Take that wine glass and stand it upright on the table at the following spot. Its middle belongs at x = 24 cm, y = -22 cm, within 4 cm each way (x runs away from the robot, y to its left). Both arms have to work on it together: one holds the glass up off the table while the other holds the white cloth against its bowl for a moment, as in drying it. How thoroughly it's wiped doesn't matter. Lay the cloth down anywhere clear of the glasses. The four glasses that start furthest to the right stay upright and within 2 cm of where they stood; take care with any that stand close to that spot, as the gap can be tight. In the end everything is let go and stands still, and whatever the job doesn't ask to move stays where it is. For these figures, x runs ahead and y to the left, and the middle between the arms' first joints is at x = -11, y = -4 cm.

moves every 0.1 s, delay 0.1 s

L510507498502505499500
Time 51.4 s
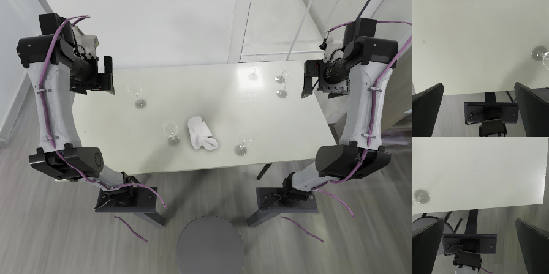C562 R595643365498589545600502500087 L418640366499587550600501502087

L520514496505509498500
L531518493508514497500
L539516489511518495500
L536513489510517495500
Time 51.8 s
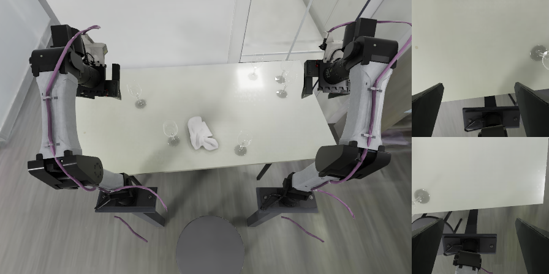C562 R595643365498589545600502500087 L423647366503585552600500494087

L537515490509518495500
L538518492509518495500
L536517491508517495500
L536516490508517495500
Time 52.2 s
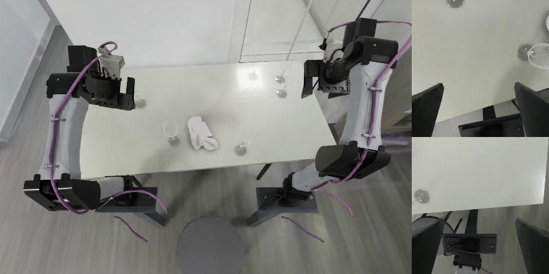C562 R595643365498589545600502500087 L434654363516579559597498477087

L538516491510518495500
L535516491508517495500
L535517490508518495500
L537518491509518495500
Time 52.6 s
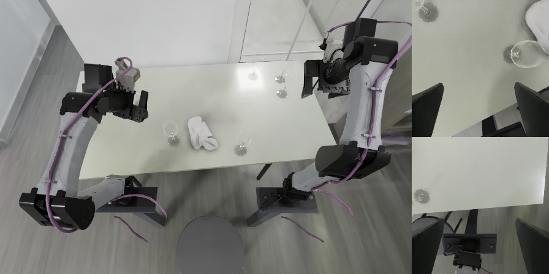C562 R595643365498589545600502500087 L444661361529573562592497461087

L535517489508517495500
L532515489507516495500
L529512491507515495500
L527511492506514496500
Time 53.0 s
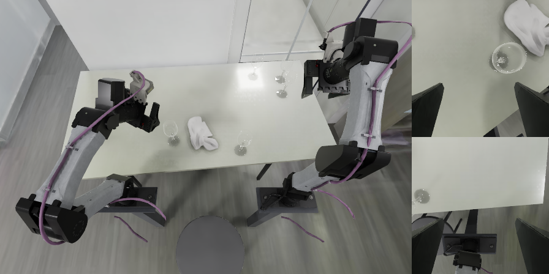C562 R595643365498589545600502500087 L454667358541566562584498446087

L523509492505512497500
L519506494504510497500
L516504495504509497500
L514502495504508497500
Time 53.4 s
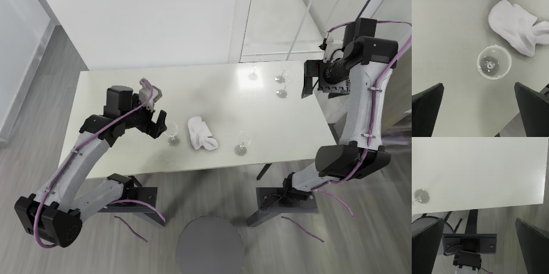C562 R595643365498589545600502500087 L460672357548563560579498439087

L513501495504507498500
L513500495504507498500
L512500496504506498500
L511501497503506498500
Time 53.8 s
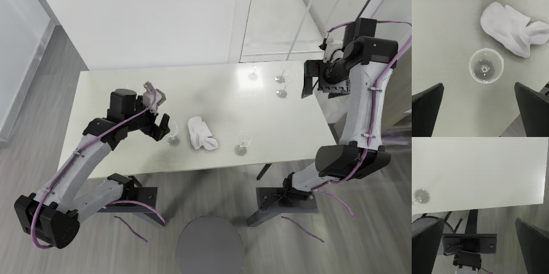C562 R595643365498589545600502500087 L463674356553561559575499434087

L508500497503505498500
L506498498502504498500
L506497498502504498500
L506496498502504498500
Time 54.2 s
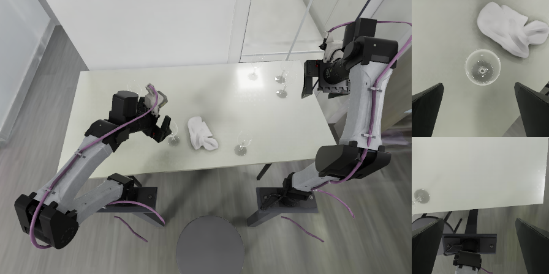C562 R595643365498589545600502500087 L464675356554560559574499433087

L505496498502503498500
L505496498502503498500
L504496498502503499500
L503497499
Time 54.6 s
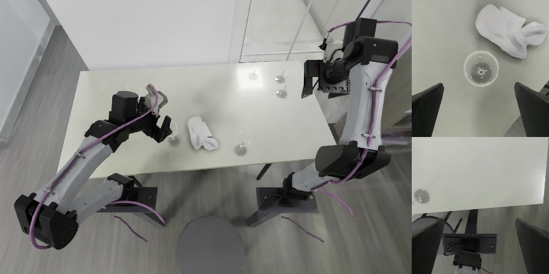C562 R595643365498589545600502500087 L465674355555559559573499432087

L502499500
hold
hold
hold
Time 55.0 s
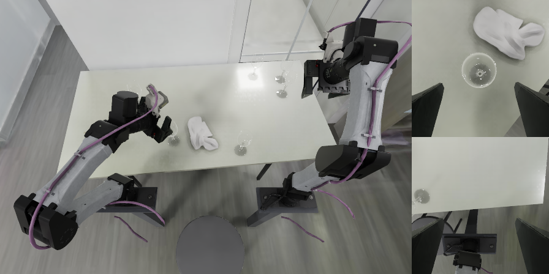C562 R595643365498589545600502500087 L466674355557558558572500430087

hold
L503513504
L505527507
L506538507
L504539506496498501500
L503533506496498502500
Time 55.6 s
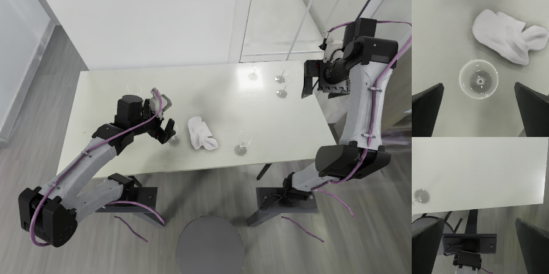C562 R595643365498589545600502500087 L468679357559556559570501429087

L501525505497497501500
L500519504498497501500
L500516503498497501500
L500514503498497501500
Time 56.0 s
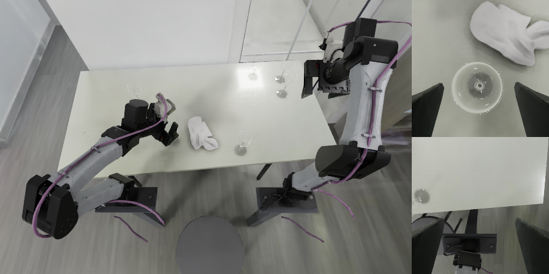C562 R595643365498589545600502500087 L470688359559557558570501428087

L500514503497497501500
L499514503497497501500
L499513503498497501500
L499512503498497501500
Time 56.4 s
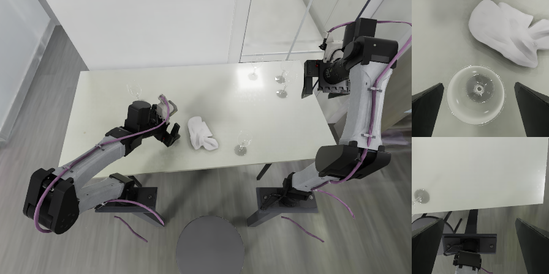C562 R595643365498589545600502500087 L471691360559557558570501428087

L499511502498497501500
L498509502498496501500
L497507501498496500500
L497505501498496500500
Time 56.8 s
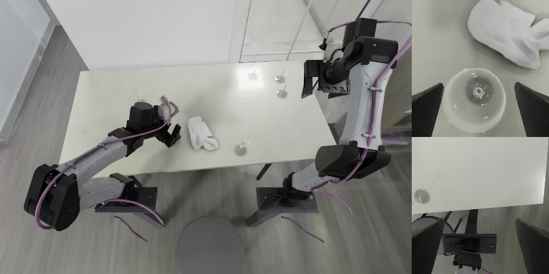C562 R595643365498589545600502500087 L471693361559557558570501428087

L497504501498497501500
L497504502498497501500
L497503502498497501500
L497502501498498500500
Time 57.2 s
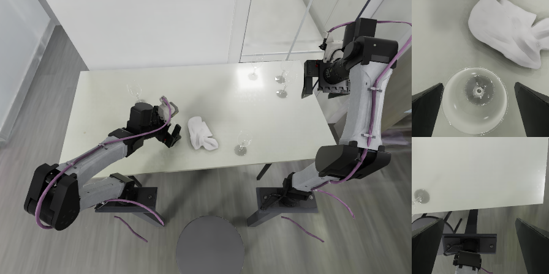C562 R595643365498589545600502500087 L471694361558557558570501429087

L498501501
hold
hold
hold
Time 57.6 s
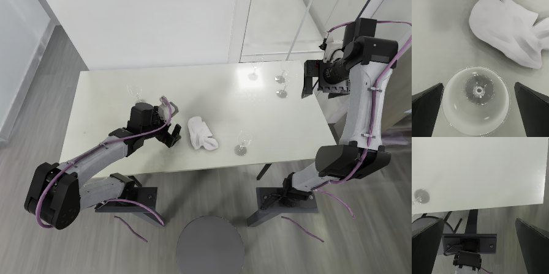C562 R595643365498589545600502500087 L471695361557558558571500430087

hold
hold
L500499500500500500460
L500499500500500500460
L500499500500500500473
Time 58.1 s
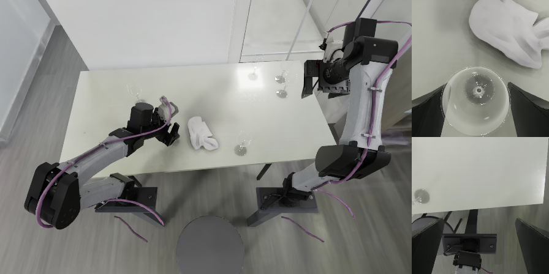C562 R595643365498589545600502500087 L471695361557558558571500430062

L500499500500500500487
L500499501500500500487
L500499501500500500487
R487507501501498500500 L501488503500501500490
R473514502502497500500 L501477505501503500490
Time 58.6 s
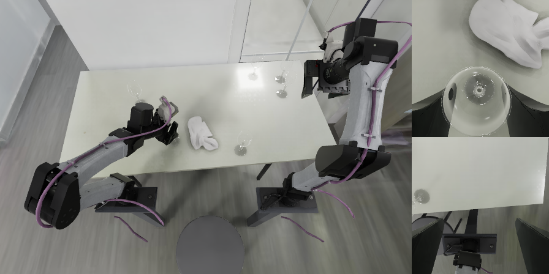C562 R595643365498589545600502500087 L471695361557558558571500430055

R474511501503497501500 L502476506502503499490
R472507499505499501500 L506473515505507497490
R470507500507500501500 L508473519506510496490
R462512499506498501500 L509474522505513497490
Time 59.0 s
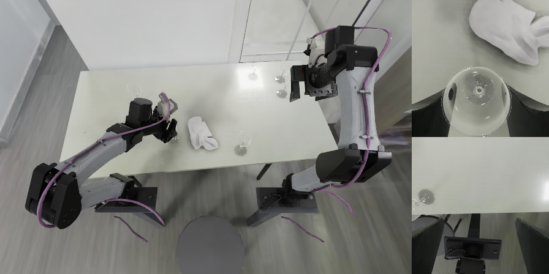C562 R585649367495589546600502507087 L470692361558561554570497429055

R472509498504500501500 L509478516505513497490
R473509499504501501500 L510480516506514497490
R470510501505501501500 L510482517506515496490
R464513501506500502500 L511482520506516496490
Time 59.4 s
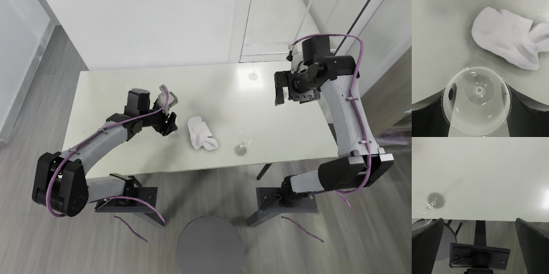C562 R574655367492588548599502513087 L471689366563560548563496422055

R473509500505501502500 L510483516506513496490
R474509499505501501500 L510482516506514496490
R470509501506501501500 L510482517506515496490
R464512501506499502500 L510482521506516496490
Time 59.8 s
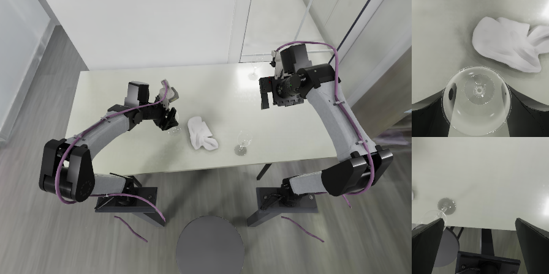C562 R565660368490586549599502517087 L472688370569559542555495417055

R474509501504501502500 L509483516507513496490
R475509501504501502500 L509482516507514496490
R470511503505501502500 L509482517506514496490
R464516503505499501500 L509482522507516495490
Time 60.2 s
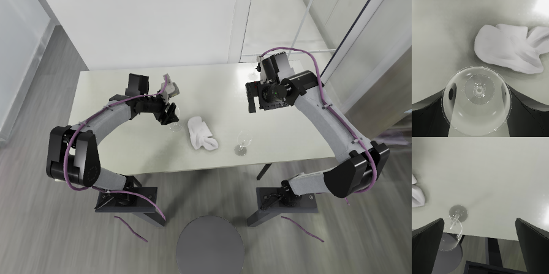C562 R552665369486583553598502522087 L474686375574558533544494411055

R473515502 L508484518507513495490
R474516503502501500500 L508484517507514495490
R470516504503500501500 L509483517507515495490
R464519504504499501500 L510482522508516495490
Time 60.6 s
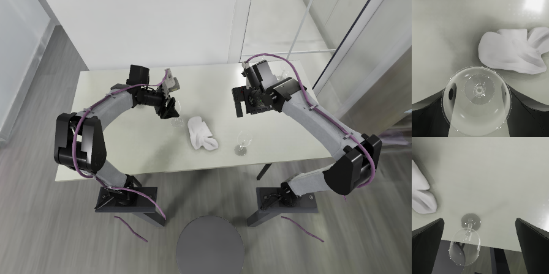C562 R542670369483581556596502526087 L475685379578557524534492406055

R473516502 L508484518508513495490
R474516502503500500500 L508484518508513495490
R470516505504500501500 L508484518507514494490
R464519504504498501500 L509484522507515494490
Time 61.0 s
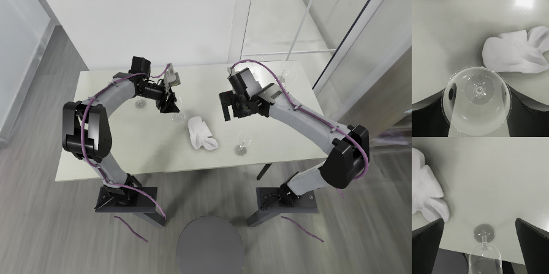C562 R532676370481580557595502530087 L476683383581556516525492403055

R473517502 L508485519508513494490
R474517502502500500500 L508485520509513494490
R470516504504499501500 L508484520508514494490
R463519504504498501500 L509485523508515493490
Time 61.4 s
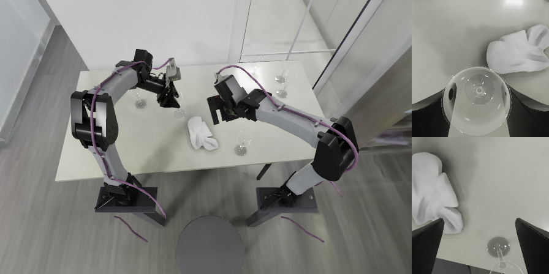C562 R520682371477577559594502535087 L477681388583555505512491401055

R473517501 L508487520509512493490
R473516502503499500500 L508488520509512493490
R470511505505499502500 L507486519508512493490
R469511504504499502500 L508487521508512492490
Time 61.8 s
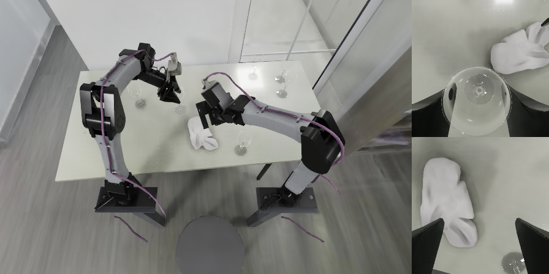C562 R512688372475577559592500538087 L478680392584554496502491400055

R473510503503499501500 L507490520509510492490
R477503506504500502500 L506491517508508493490
R477496507505501504500 L506490514508507494490
R478492508505501504500 L506490512507506494490
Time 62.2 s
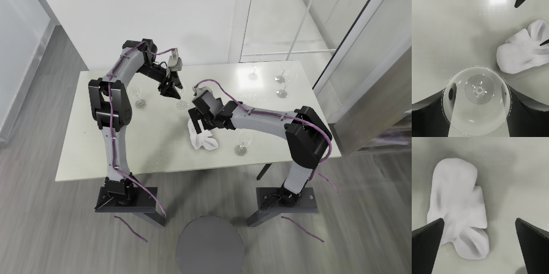C562 R505696371474577559591498542087 L478679396584552489491492401055

R479491507504501504500 L505492511506505494490
R481492507504501504500 L505493510505504494490
R482492507504501504500 L505494509504504494490
R482492507504501504500 L505494508503503494490
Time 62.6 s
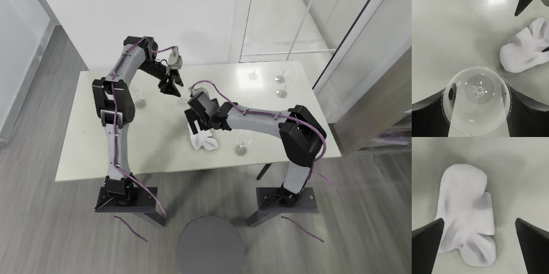C562 R500697372473576560590498543087 L479678399584552486486495401055

R482492507504501504500 L505494509504503494490
R483492506504501504500 L504494508503502495490
R486490505504501504500 L504494507503502495490
R488489505504501504500 L504495506503501495490
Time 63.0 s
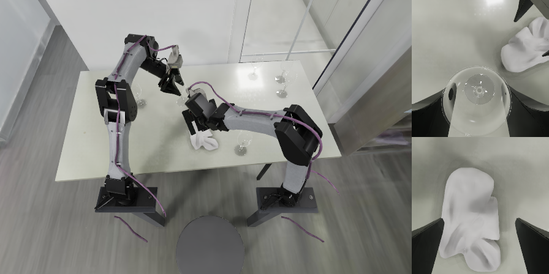C562 R498698372473575560590498544087 L479677400584551484483496401055

R489488506503501504500 L504496505503501495490
R490489505503501504500 L504496505502500495490
R490489505503501504500 L503495504502500495490
R491489505503501504500 L503496504502500496490
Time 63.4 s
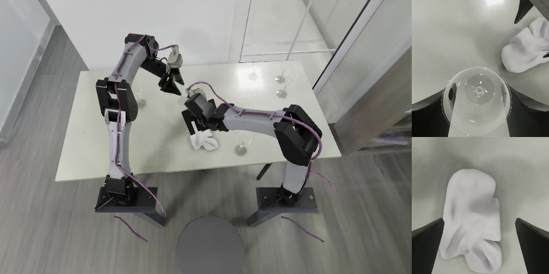C562 R498698372472575560590498544087 L479677400585550483483497402055

R492491504502501503500 L502497503501500497490
R495494503 L502498502
R497497501
R500500500
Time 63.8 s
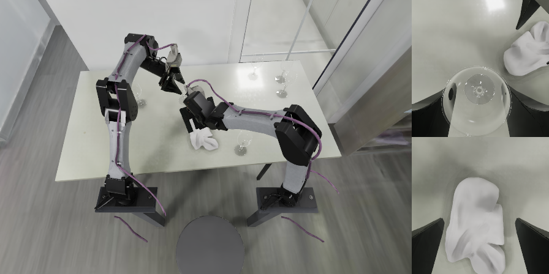C562 R495695373470572562590500543087 L480676401586548484482498402055

hold
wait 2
R498511499500503500500
R495521497500505500500
R496532497500504499500
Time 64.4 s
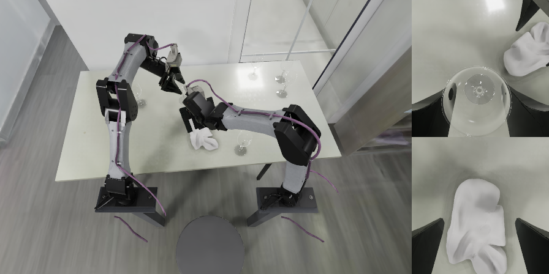C562 R494696374470572563591500542087 L480676401586548484483498402055

R501535496499503498500
R508534495498502497500
R511532495498502497500
R510530494498501497500
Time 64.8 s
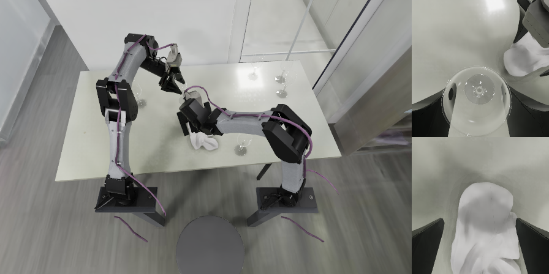C562 R491703374471570565592501539087 L480676401586548484483498402055

R510531492497500496500
R510529492497500496500
R509522493497500497500
R508517494498500497500
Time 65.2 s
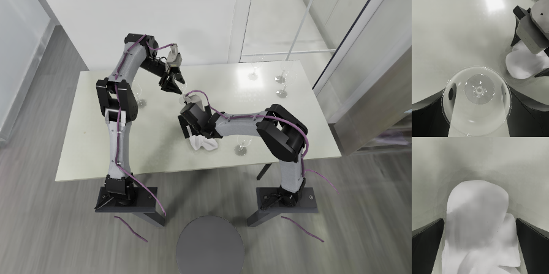C562 R492709374472570565592501539087 L480676401586548484483498402055

R508518493498500497500
R508519493498500497500
R509521493498500497500
R509519493497500497500
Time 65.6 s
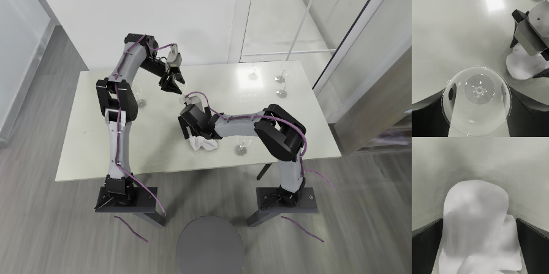C562 R492711374472570566592501538087 L480676401586548484483498402055

R509516493497499497500
R509514493497499497500
R509513493498499497500
R509513493498499497500
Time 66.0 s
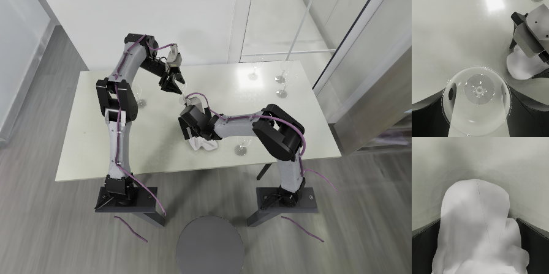C562 R492712374472570566592501538087 L480676401586548484483498402055

R509513493497499497500
R507510494498499498500
R507509494498499498500
R507509494498499497500
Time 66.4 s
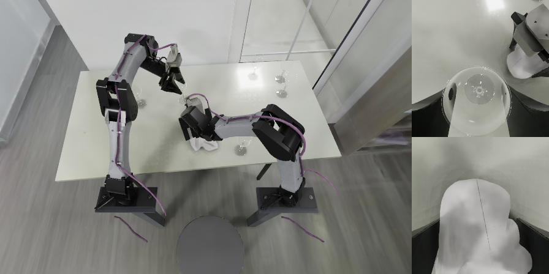C562 R492713374472570566592501538087 L480676401586548484482498402055

R507509494497499497500
R507509494497499497500
R507509494497499497460
R506509494497499497460
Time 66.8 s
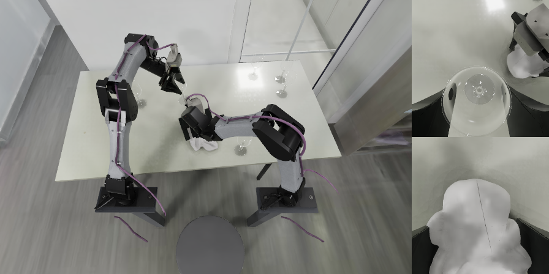C562 R492713374472570566592501538085 L480676401586548484482498402055

R507509494497499497460
R507509495498499497460
R506508495498499497460
R507494496498499497490
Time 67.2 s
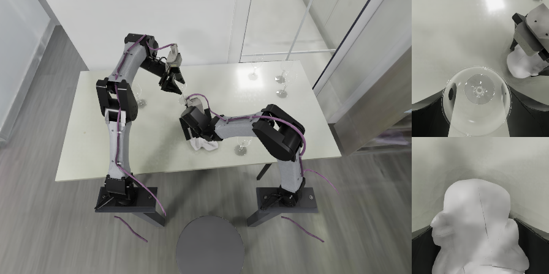C562 R492713374472570566592501538082 L480676401586548484482498402055

R507479498498498497490
R508470511500493500490
R504463528503488504490
R502459537504485506490
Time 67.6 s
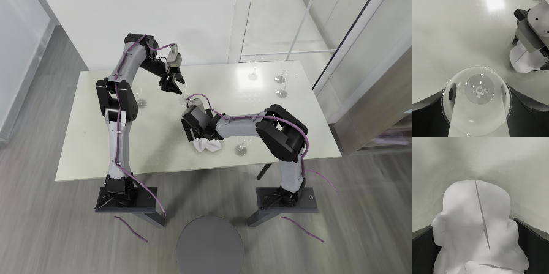C562 R495713372474574562592498540081 L480676401586548484482498402055

R502455545507483508490
R497453548508480510460
R492451547510480511460
R492447547511477512460
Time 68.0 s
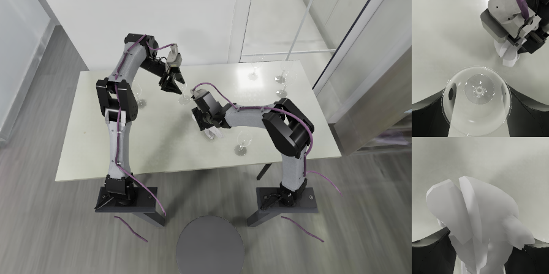C562 R502710383465575556585501552045 L480676401586548484482498402055

R495448546511475512460
R494454536510479511460
R497455528510477511490
R500456521510474511490
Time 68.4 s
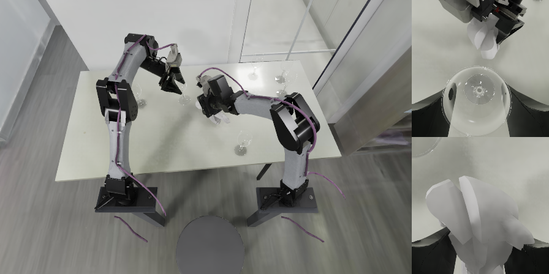C562 R505704394452571552576504564045 L480676401586548484483498402055

R504452510511471512490 L510500489
R511447502512471513490 L520500479
R505450497511477511490 L517497472496500501490
R504450487511479511490 L525488463495500501490
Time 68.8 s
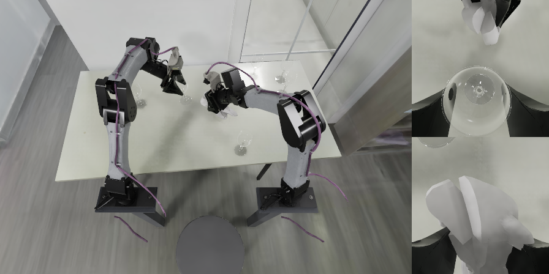C562 R510700397436565540558508581045 L482680401586548486483501401055

R506456480511480510490 L528486462
R512459475510480509490 L530488456496499500490
R510461483509484508490 L524491460494499501490
R511459480510483509490 L521493462493499502490
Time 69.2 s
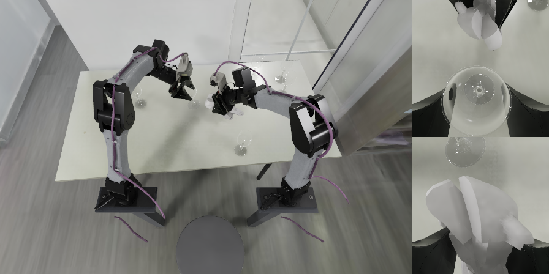C562 R514694390426561530544509590045 L492677393587548486482505402055

R512460476510482509490 L518496466493498502490
R514461474510482509490 L517497467494498502490
R507462485511486509490 L512496472494499502490
R494465490511487509490 L505496479495499502490
